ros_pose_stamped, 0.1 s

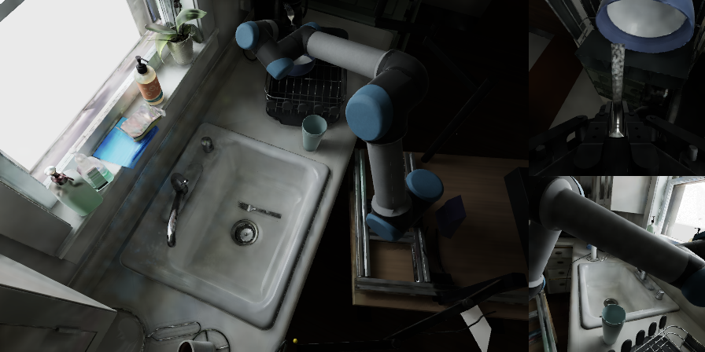R 456 -544 285, -47 -74 -49, 87 -30 -39, 10. Camera 475 498 1142, 3 -45 -89, -100 -8 0
pose: {position: {x: 0.4564, y: -0.5441, z: 0.2851}, orientation: {x: 0.641, y: 0.577, z: -0.487, w: 0.136}}
gripper: {position: 0.0105}

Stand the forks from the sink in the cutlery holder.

pose: {position: {x: 0.3926, y: -0.6320, z: 0.2803}, orientation: {x: 0.722, y: 0.402, z: -0.525, w: 0.206}}
gripper: {position: 0.0000}
